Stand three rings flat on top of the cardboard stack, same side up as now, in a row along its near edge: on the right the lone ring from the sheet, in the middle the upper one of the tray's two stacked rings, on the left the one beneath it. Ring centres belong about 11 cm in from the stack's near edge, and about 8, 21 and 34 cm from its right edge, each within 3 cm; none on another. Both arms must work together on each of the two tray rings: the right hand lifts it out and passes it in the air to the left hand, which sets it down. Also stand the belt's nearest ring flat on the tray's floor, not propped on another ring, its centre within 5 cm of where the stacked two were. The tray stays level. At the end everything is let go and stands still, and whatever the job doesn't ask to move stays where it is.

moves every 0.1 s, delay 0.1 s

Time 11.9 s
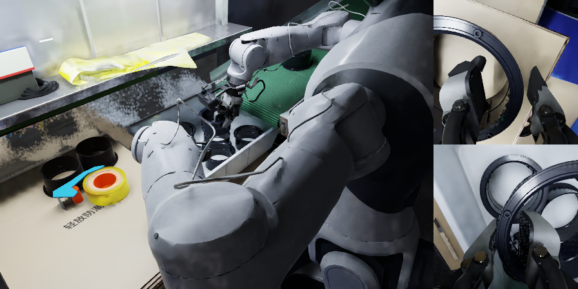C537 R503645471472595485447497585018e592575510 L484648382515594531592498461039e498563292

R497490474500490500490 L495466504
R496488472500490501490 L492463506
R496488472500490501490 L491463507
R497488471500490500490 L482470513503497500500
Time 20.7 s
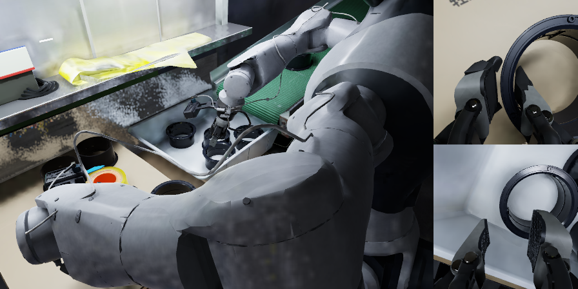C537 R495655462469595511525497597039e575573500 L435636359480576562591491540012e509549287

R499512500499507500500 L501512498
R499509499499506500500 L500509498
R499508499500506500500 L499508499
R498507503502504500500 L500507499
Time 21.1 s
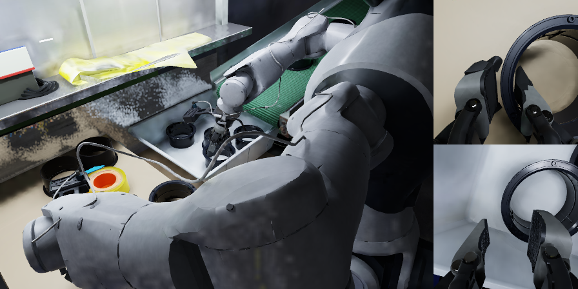C537 R495661462471595512536499593039e573576499 L436641359480576562591491540012e508551287

R497504504502503500500 L501506499
R499505502500504500500 L500506499
R499505502501504500500 L500506499
R499506502501504500500 L500505499
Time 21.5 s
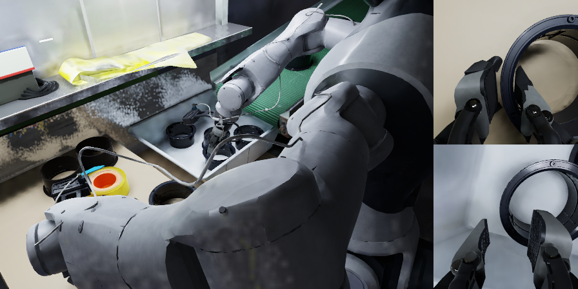C537 R494663463472595515541498591039e570572496 L436643359481576562591491540012e507552287

R498504502 L500504498
R499501501 L500503498
L499502498
hold
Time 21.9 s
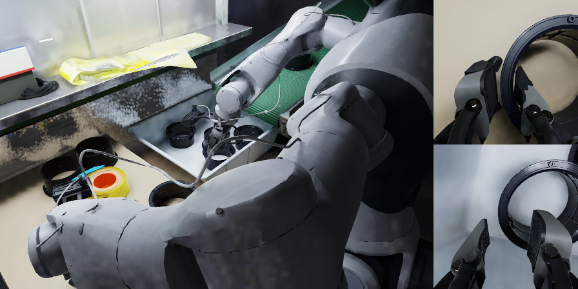C537 R494665463473595516544497590039e569571495 L436644359481576562591491540012e507552288

hold
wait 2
R500508500 L500502500
R500517500 L500502500
R501524500 L500503500
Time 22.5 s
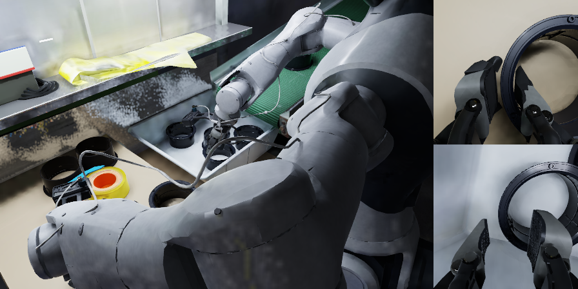C537 R494666463472595516544497590039e568571494 L436644358480576562591491540012e507552288

R501525499e494506494 L499503499
R501524499e493504492 L500503499501500501490
R501522501 L500503499
R501513500500500500460 L500503499500500500529
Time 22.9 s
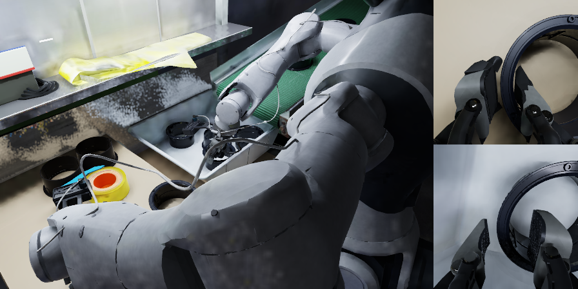C537 R494675463472595516544497590039e566575492 L436645358480576562591491540012e506553288

R501506499500500500460 L500501500500500500529
R500501499500500500474 L500500500500500500523
R500500499500500500481 L500500500500500500506
R500500499499500500481
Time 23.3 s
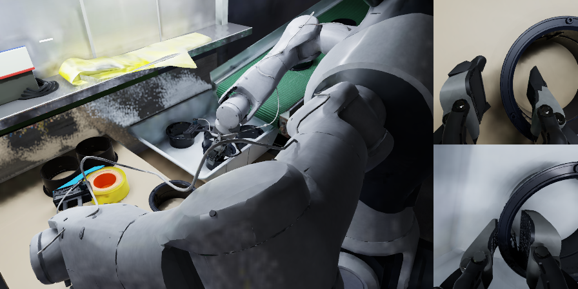C537 R494677463472595517544497590020e566576492 L435646358480576562591491540039e506553288

R500500499499500500481
hold
R500489500 L500493500
R500478501 L500486500
R498460502e501464502 L499472501
R498449503e503454500 L499464501
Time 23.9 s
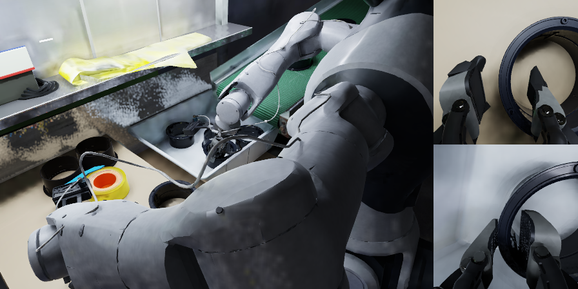C537 R495672462473595515544498590020e567572493 L436643358480576562591491540039e508551287

R495442505 L498461501
R496442505 L498462501
R496451504 L498469501
R496461504 L498476501
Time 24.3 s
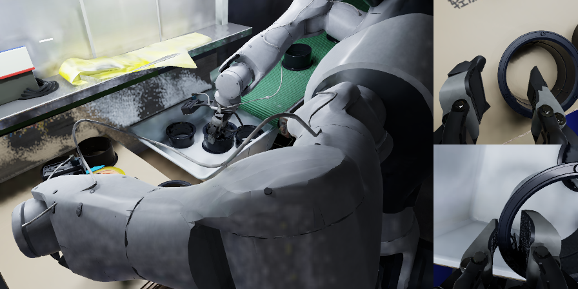C537 R494652463473595515544498590020e569556493 L436629358480576562591491540039e512547286

R498480502e502477493 L499487501
R498492502e500485494 L499493501
R500498503 L500497501
L499497501
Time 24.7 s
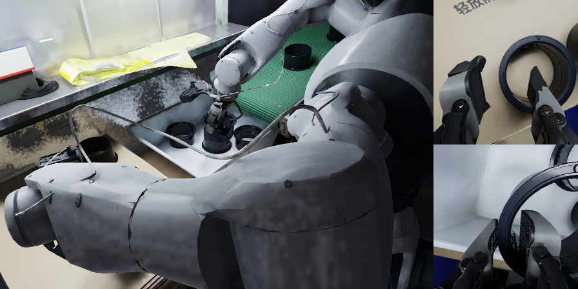C537 R493644464473595516544498590020e570549491 L436625358480576562591491540039e513546286

L499497500
L499497500
L499498500
hold
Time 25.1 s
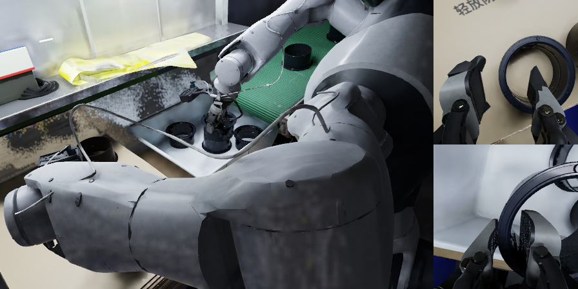C537 R493644464473595516544498590020e570548491 L436625358480576562591491540039e513546286

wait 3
R501497492500492500490 L501499506499501500500
R502494485500485500490 L502497512499502500500
R503491483501482500490 L505495523501505500500
R502490483501482500490e501478488 L506495528501507500500
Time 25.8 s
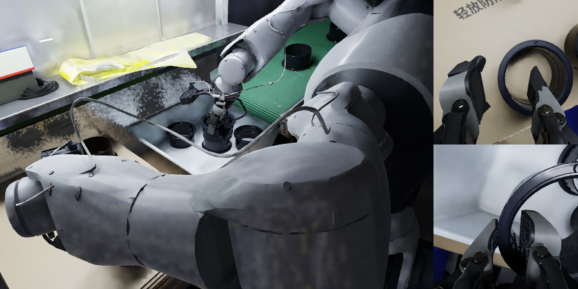C537 R494643460471595511531499595020e571545490 L436624361481576562592492539039e512546286

R502490482501482500490e501479488 L507494532501508500500
R503490484502482500490 L507493534501508500500
R503491483501482500490 L507492534500507500500
R503491483501482500490 L507492534500507500500
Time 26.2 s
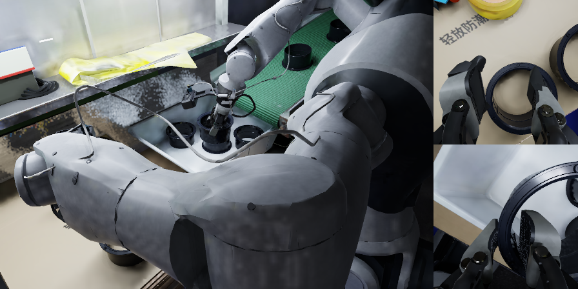C537 R495639452469595503505498600020e571538486 L438621372487576563595492530039e507551287

R502491483501482500490 L507492535501508500500
R502491482501481500490 L507492534501508500500
R502491482500481500490e502498501 L506492534501507500500
R503490482500482500490e502499502 L505491534501507500500
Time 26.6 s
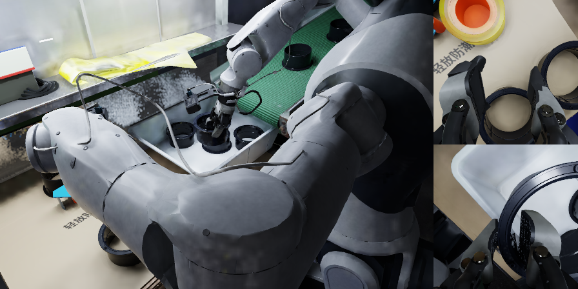C537 R496636445469595495477497597020e572535484 L441619385494577564598492520039e501558291

R502490481499483501490 L506491534501508500500
R502490481500482501490 L506491534501508500500
R501490482500482500490 L506492534501507500500
R499490481500482500490 L507491534501507500500
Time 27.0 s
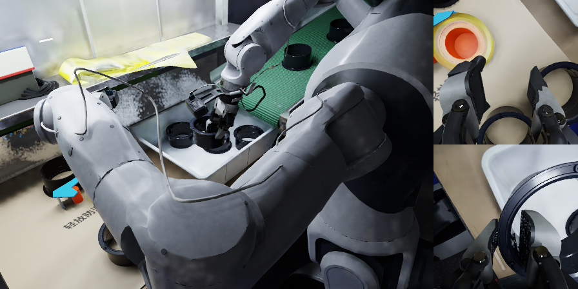C537 R497632437471595487452498588020e572534484 L443616397501577564599491509039e493567297

R497491481500482501490 L509492533501507500500
R496491480501482501490 L511494533501507500500
R494492481501482501490e491508497 L515496530501508500500
R492493480500482501490e490511497 L518498529501508500500
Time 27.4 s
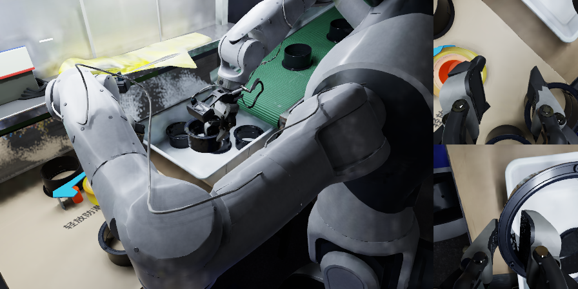C537 R497629430476595480431497572020e570534482 L447613410507576564600491500039e486574305

R491495480499482500490 L521501526500507500500
R490495481500482500490 L525504524500507500500e493514516
R487496482500482500490 L526504520500508500500e495513512
R486497481500482500490 L525505517500507500500
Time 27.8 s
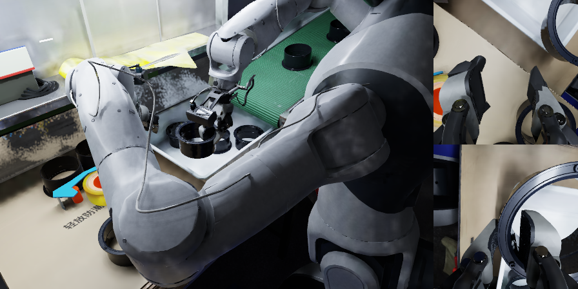C537 R493627423482595474414498551020e566537479 L455613419513576563599491490039e483579311

R485498483500483501490 L519504512500505500500
R486498484500483501490e484519489 L515504509500504500500
R491496490499490500490e490514496 L509510506
R496494494 L506514504
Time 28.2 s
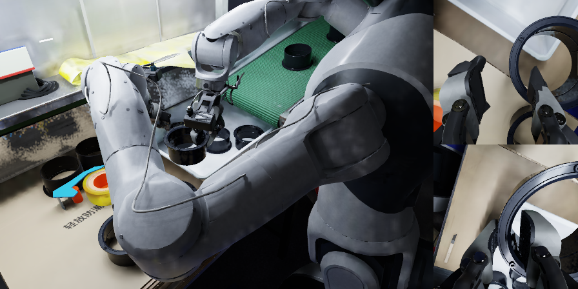C537 R488626417489595471404497529020e561542474 L462614424517576563598492484039e482581314

R498494498 L505514503
R499495499 L504511503
R499495499 L504510503
R499495499 L504510502
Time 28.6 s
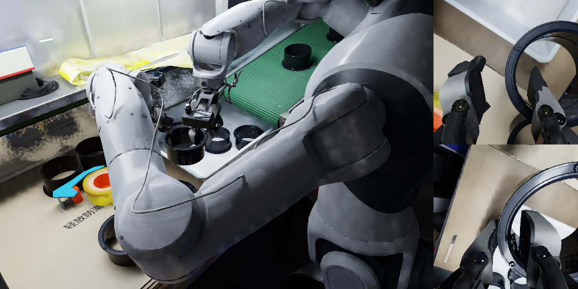C537 R488624416489595470404498528020e560543474 L463618425517576563598492483039e482582314

R499495499 L504509502
R499497500 L503506501
R499497500e500504504 L503506502
R499496500e500505504 L503507502
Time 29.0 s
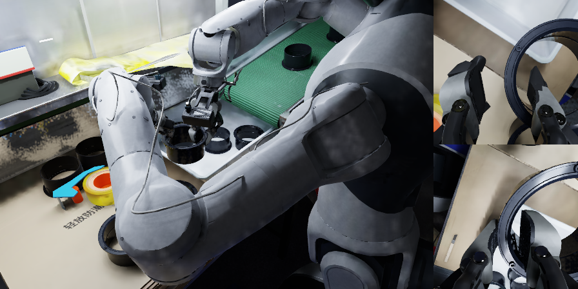C537 R488623416489595470404498527020e560542474 L463620425517576563598492483039e482583314

R499496499 L504508502
R498498501 L503506501
R498499501 L503503501
R499499501 L503502501
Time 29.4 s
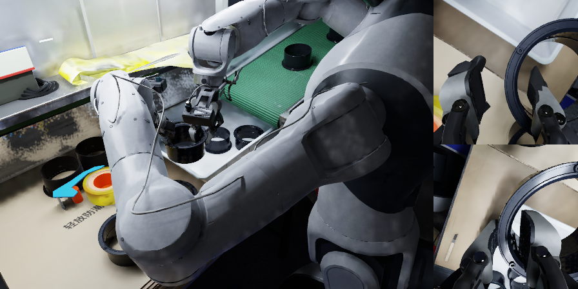C537 R488622416489595470404498527020e560543475 L463622425517576563598492483039e482583314

R499499501 L503502501
L502502501
L501502501
hold
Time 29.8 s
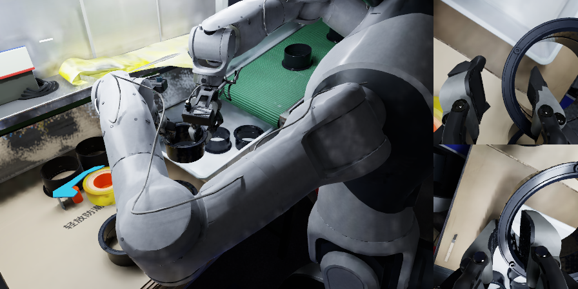C537 R488622416489595470404498527019e560543475 L464622426517576562598492483039e482583314

hold
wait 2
L500500500500500500460
L500500500500500500460
L500500500500500500474
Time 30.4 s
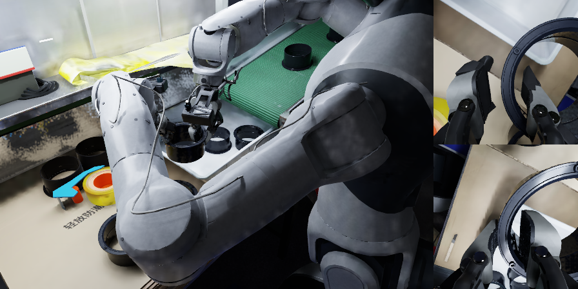C537 R488622416489595470404498528019e560543475 L464622426517576562598492483020e482584314

L500500500500500500488
L500500500500500500488
L500500500500500500488
R500500500500500500521
R500500500500500500521
R500500500500500500517
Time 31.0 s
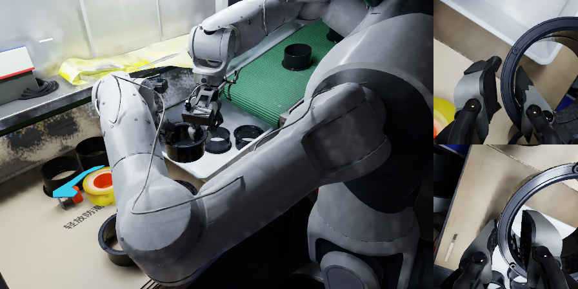C537 R488622416489595470404498528029e560543475 L464622426517576562598492483013e482584314

hold
hold
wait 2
R500487501
R501473503
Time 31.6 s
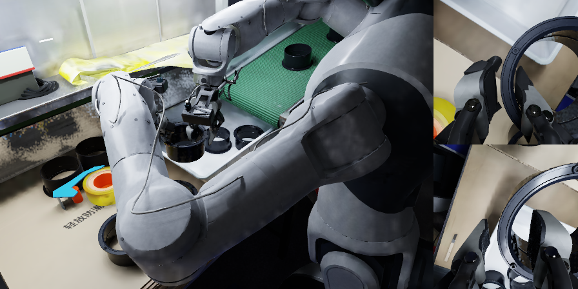C537 R488622416489595470404498528039e560543475 L464622426517576562598492483013e482584314

R500465506 L496501496
R500466507 L493502492
R507475516501504501500e514493516 L492501490
R514482525501508501500e521495526 L493500491
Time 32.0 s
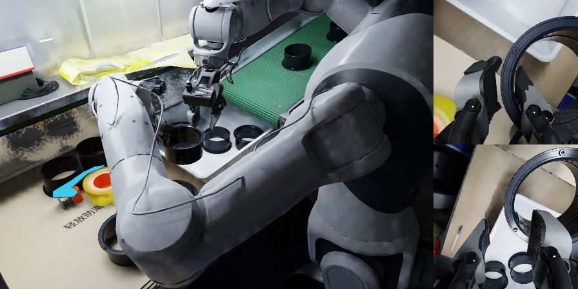C537 R489610418489595471404498529039e564538476 L463623424518576562598492482013e482583313

R519487530500509501500 L493499492
R520490531500509501500 L490499487500497500490
R521494532501510501500 L487498483500495500490
R522497533501510500500 L486499480500495500490
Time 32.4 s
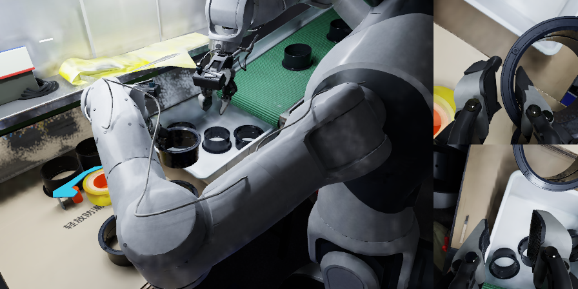C537 R497606429484595473409496540039e573535486 L459623420516576563598491485013e484581310

R515498522501507500500 L491499486500497500490
R514498523501507500500e520504518 L488499482500495500490
R519498527501509500500e525505522 L484498475500493500490
R521497531500510501500 L480499469499492500490
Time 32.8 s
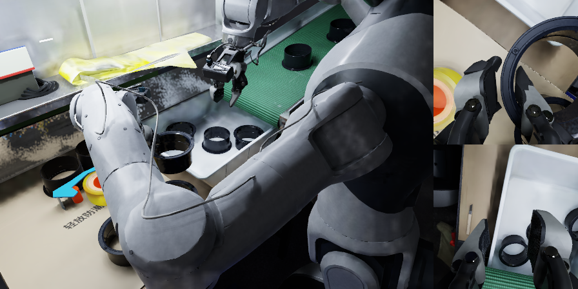C537 R504605439482596477414496551039e582534493 L454623413512576564599491492012e487578305

R514497522500506501500 L487499479500495500490
R514497523501507501500 L487499478500495501490
R518497528501509500500 L485498473500494501490
R521497533501510500500 L482499468499492500490
